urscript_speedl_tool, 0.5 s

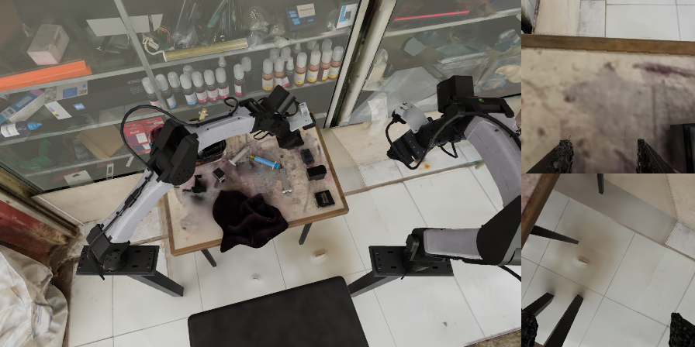R 372 679 448, -23 93 30, 78 -1 63, 79. L 118 814 573, 62 77 16, 24 1 -97, 40. Camera 837, -1 88 48, 100 1 0

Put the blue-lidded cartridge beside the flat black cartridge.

speedl(in_tool([0.000, 0.000, 0.000, 0.00, 0.00, 0.00]), a=5) # right
rq_move(42) # right
speedl(in_tool([0.004, 0.000, 0.002, 0.00, 0.01, 0.01]), a=5) # left
rq_move(112) # left
